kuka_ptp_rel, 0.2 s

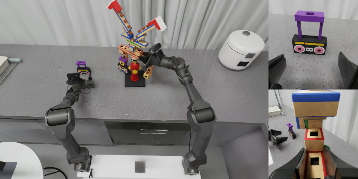R joints 14 108 -107 63 44 -66, 490 -20 251, 56 78 -29, 81 -59 -2, 31. L joints 13 101 -53 24 -23 -19, 490 371 49, 92 6 -38, 6 -100 -2, 99. Camera -145 11 870, 55 1 -83, 3 -100 0

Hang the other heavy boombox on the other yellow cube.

R: GRIP(0.0)
L: PTP_REL {A1 0.14, A2 0.17, A3 0.37, A4 -1.54, A5 -0.58, A6 1.18}
L: GRIP(99.7)
